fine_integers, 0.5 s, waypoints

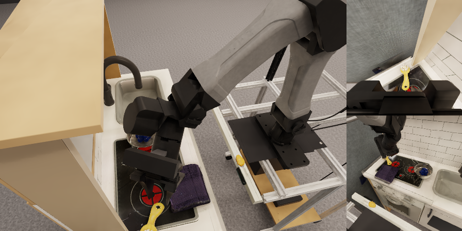R 388 115 128, 36 64 -68, 86 -51 -2, 40. Camera 396 298 612, -14 -65 -75, -98 21 0
38822,11488,12784,-22184,-12553,-9584,3982

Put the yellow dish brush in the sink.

41024,14308,8138,-21952,-12822,-9508,4005
